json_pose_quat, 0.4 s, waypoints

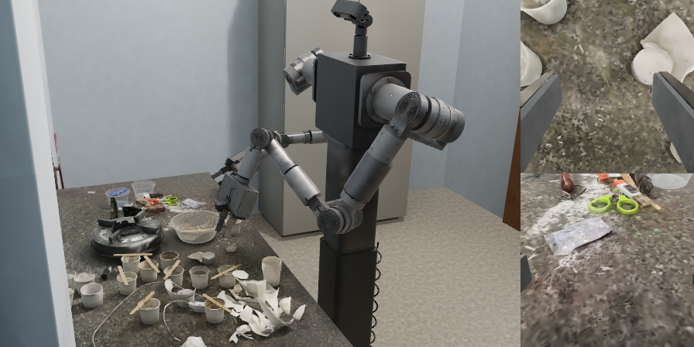R 359 -413 73, 91 2 -42, 0 -100 -3, 80. L 503 135 121, 42 5 -91, 12 -99 0, 45. Camera 945 1676 887, -32 -88 -34, -94 34 0
{"right": {"position": [0.359, -0.413, 0.073], "rotation": [0.014, -0.842, 0.007, -0.539], "gripper": 0.080}, "left": {"position": [0.503, 0.135, 0.121], "rotation": [0.013, -0.975, -0.060, -0.214], "gripper": 0.045}}

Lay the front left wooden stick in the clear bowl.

{"right": {"rotation": [0.013, -0.842, 0.006, -0.539]}, "left": {"position": [0.558, 0.260, 0.106], "rotation": [0.054, -0.952, -0.216, -0.209], "gripper": 0.040}}
